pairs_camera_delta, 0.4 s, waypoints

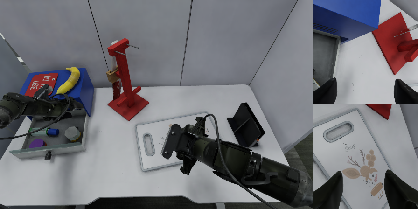R 73 104 514, -28 0 96, 32 -94 9, 45. L -331 24 693, 37 10 92, 82 -51 -28, 65. Camera 699, -2 -63 -78

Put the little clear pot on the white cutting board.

R: position x=+0 y=+0 z=+0 rotation rx=+0.0 ry=+0.0 rz=+0.0 grip=+2 | L: position x=-26 y=+37 z=+1 rotation rx=+2.9 ry=+0.5 rz=+29.4 grip=+1
